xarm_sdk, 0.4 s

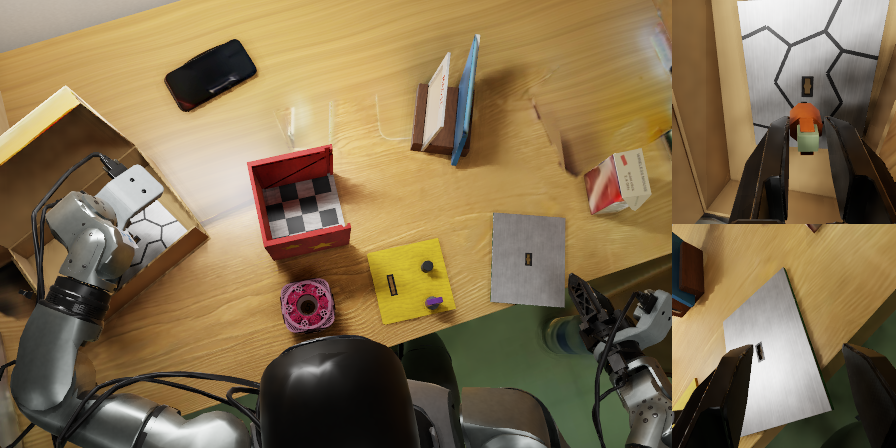R 128 -343 45, 84 3 -54, -40 -63 -66, 47. L 293 276 78, 10 4 -99, -79 -60 -10, 17. Camera 97 10 942, 19 -3 -98, -15 -99 0
right.set_servo_cartesian([127.6, -342.7, 44.5, -128.9, -31.4, -65.3])
right.set_gripper_position(493)
left.set_servo_cartesian([292.8, 276.0, 77.8, -174.1, -1.9, -53.0])
left.set_gripper_position(180)

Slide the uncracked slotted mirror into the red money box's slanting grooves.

right.set_servo_cartesian([106.6, -349.5, 39.9, -117.4, -26.5, -75.7])
right.set_gripper_position(482)
left.set_servo_cartesian([292.8, 275.9, 77.7, -174.1, -1.9, -53.0])
left.set_gripper_position(0)
